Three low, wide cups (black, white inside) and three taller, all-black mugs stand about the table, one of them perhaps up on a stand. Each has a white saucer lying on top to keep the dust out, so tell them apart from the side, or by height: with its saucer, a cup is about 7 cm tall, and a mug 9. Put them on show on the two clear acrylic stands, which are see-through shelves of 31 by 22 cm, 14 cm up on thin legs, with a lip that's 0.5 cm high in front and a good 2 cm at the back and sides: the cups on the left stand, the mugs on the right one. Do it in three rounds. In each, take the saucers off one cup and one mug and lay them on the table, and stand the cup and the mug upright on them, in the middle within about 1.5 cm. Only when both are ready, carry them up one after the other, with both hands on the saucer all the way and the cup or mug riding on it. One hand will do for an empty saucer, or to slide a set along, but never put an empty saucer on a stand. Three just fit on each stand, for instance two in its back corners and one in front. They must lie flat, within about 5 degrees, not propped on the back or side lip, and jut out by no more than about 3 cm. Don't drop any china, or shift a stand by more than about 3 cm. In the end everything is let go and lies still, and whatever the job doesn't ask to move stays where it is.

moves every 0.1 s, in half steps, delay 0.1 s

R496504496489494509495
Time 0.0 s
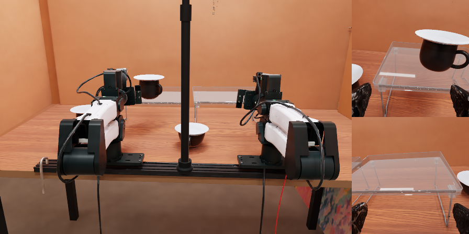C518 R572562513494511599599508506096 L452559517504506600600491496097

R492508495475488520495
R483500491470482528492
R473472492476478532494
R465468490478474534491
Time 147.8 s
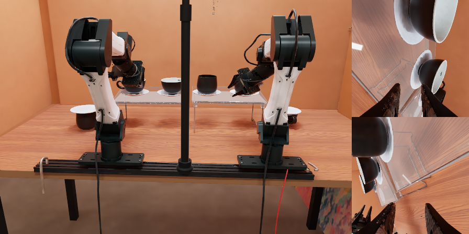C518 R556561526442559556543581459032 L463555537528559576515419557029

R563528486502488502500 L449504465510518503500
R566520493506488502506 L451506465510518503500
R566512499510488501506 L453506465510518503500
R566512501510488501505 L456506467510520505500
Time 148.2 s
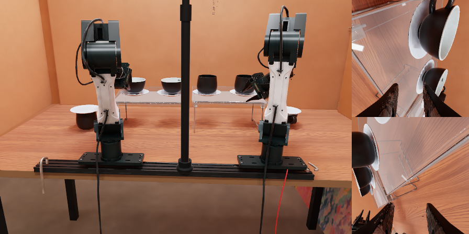C518 R570565525442560555542580456036 L451556534529558576514419557032

R566512503510488501500 L456510469510520505500
R569514505510490501500 L456512471510520505506
R569514507510490501500 L456510475512518505506
R569516507510492501500 L456506477514518505505
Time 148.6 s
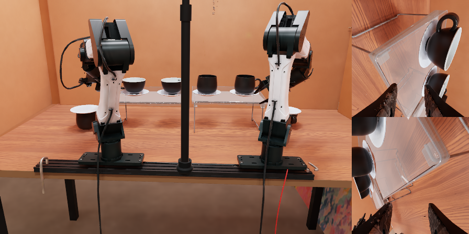C518 R583567525442560555541580457039 L440559531530558576514419557036

R569516509510492501500 L454504479514518505500
R569518511510492503506 L453500483517518507500
R569520513508492503506 L449490487521518511500
R569522515508494503500 L445482492523518512500
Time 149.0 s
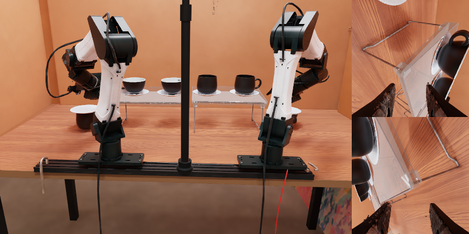C518 R597569527442559556542581458043 L430565527534558574511420558039

R569522515508496503500 L443484492521516513500
R569522515508496505500 L443486494521516513506
R569524515506496506500 L441488494523514514506
R567528519506496506500 L442490496523514514505
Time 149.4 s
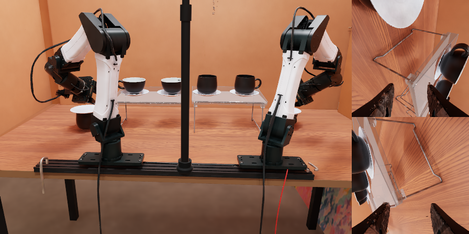C518 R610572531443559557542581459045 L420568526536557574511418557043

R568528521506498506500 L441492494521514515500
R566530522505498508500 L440494496521514513500
R566532522505498510500 L438494496521512515500
R566534524505498510500 L436496498523510514500
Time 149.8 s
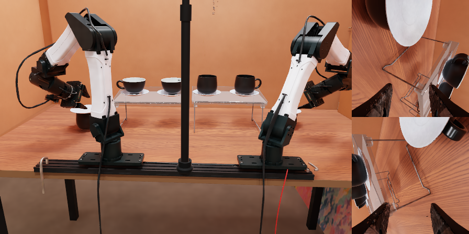C518 R623575535443558558542581460045 L410572524539555574512417555046

R566536526505500508500 L436496498521510515500
R564538528505500508500 L438500498521510513500
R560538528505500510500 L438500500521510515500
R537534517503500510500 L458492501519508515500
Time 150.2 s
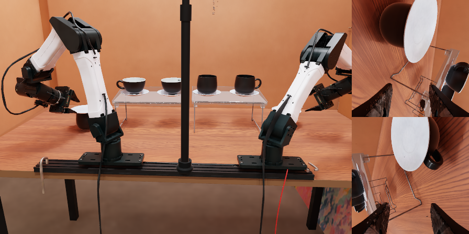C518 R635578540443558558542582460045 L399577524541553575513416552046

R531536518503500512500 L462490503519508513500
R527532518503500512500 L464490504519506511500
R532536522503500510500 L458494505519504511500
R519534513501500512500 L472490502517504509500
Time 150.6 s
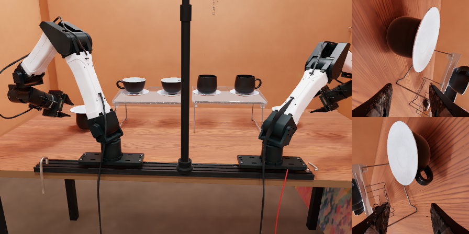C518 R643581544443557559542582461045 L393580524542551575515414549046

R511536511501502512500 L478486506515504509500
R505534512503502512500 L480484507517504509500
R503534512501502514500 L482486507515504507500
R501534512501502516500 L484488507514504505500
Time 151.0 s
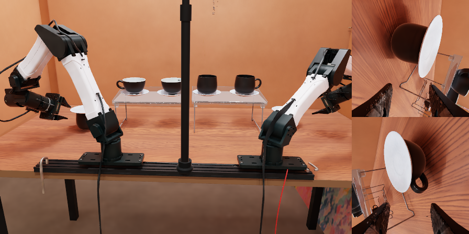C518 R646583546443557559542582461045 L390583525543550575517414548046

R499536512499502516500 L484486507515502507500
R495534512499502516500 L484484507515502507500
R495534512497502516500 L484484507515502507500
R495532508497502516500 L484484507515502507500
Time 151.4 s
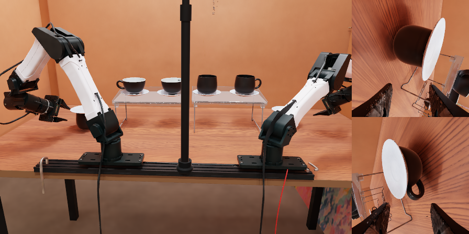C518 R648585548443556560542583462045 L389585526544549575516413547046

R490530507497502516500 L488480507515502507500
R486526503499502516500 L490476505515502507500
R486524503499500516500 L492474505515500507500
R484524501497500516500 L492474503515500507500
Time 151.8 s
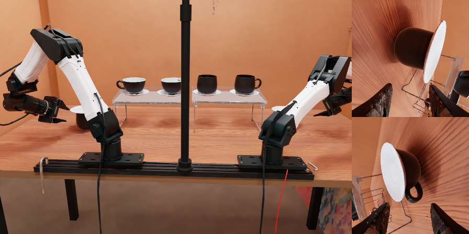C518 R649586549443556560541583461045 L388585526544548575516413546046

R486524501499500514500 L494476502512500505500
R488522501499500510500 L494478500510500505500
R488514501499500508500 L494482500508500505500
R490512499498500506500 L496486500504500506500
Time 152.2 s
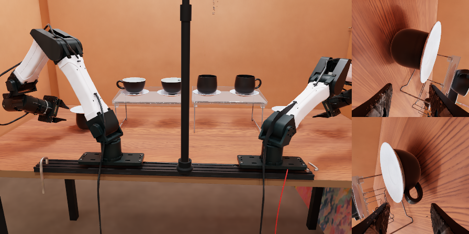C518 R648587549441554561538584461045 L388584527544546577517411543046

R492512499 L498488500
R494508498 L498490500
R496504500 L498490500
L498490500
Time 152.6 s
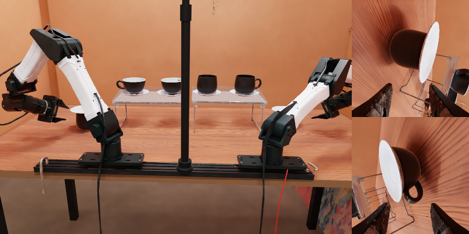C518 R647589549440553560535585461045 L388584527544545578518411542046

L498492500
L498496500
hold
hold
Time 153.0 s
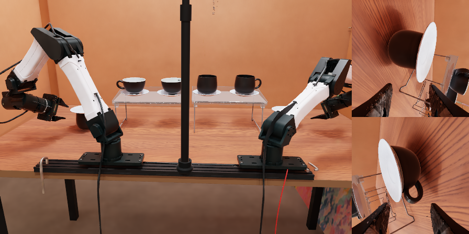C518 R647589549440553560535585460045 L387582527543545578519411541046

hold
R491506513 L505510520
R482514527 L513518537
R479504521 L516516529
R476492526 L538520529493500486500
R480486525 L540524527493500486500
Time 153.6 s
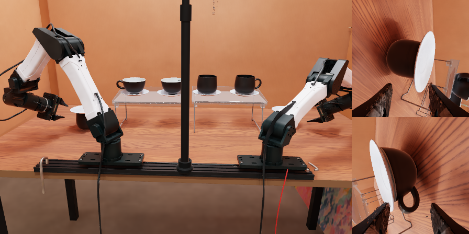C518 R644594552439553559535585460045 L385583531540546579524411539046

R485478519 L538524521493500486500
R485464519 L539520519493500484500
R490452523506502496500 L535518516493498486500
R492446523508502493500 L535516516493498488500
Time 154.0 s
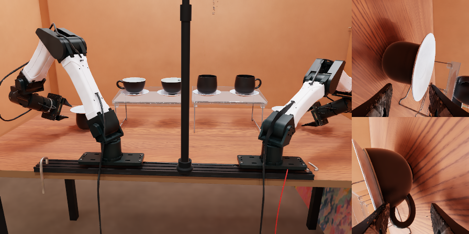C518 R640600555438553558533584458045 L388584536541545579523411539046

R493444521508502493500 L535516514493500488500
R493444521508502493500 L533516512493500486500
R491444521508500493500 L533518510493500488500
R488446523508500493500 L533518510493500488500
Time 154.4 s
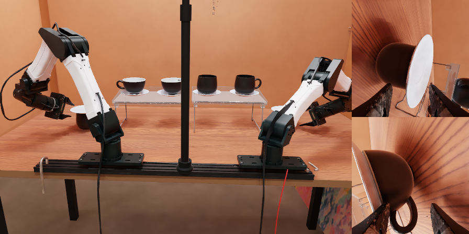C518 R639600556438553558532584457045 L389584539541545580523411539046

R488446523508500493500 L533518508491500489500
R493444519508500493500 L528516504493500490500
R497444514508500493500 L524516500493500492500
R503444512509500491500 L524518496493500492500
